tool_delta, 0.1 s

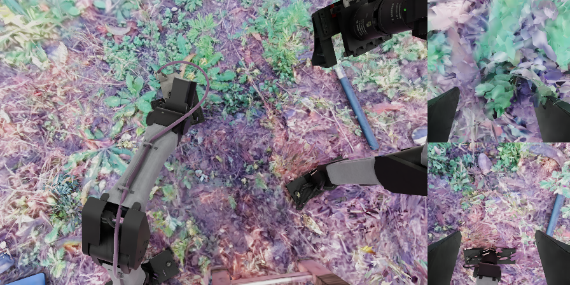R 250 457 279, -21 89 40, 90 1 44, 87. L -114 731 207, -15 88 46, 96 1 29, 85. Camera 940, -1 99 17, 100 1 0

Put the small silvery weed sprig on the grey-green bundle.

R500500500500500500500 L500501500501501500500
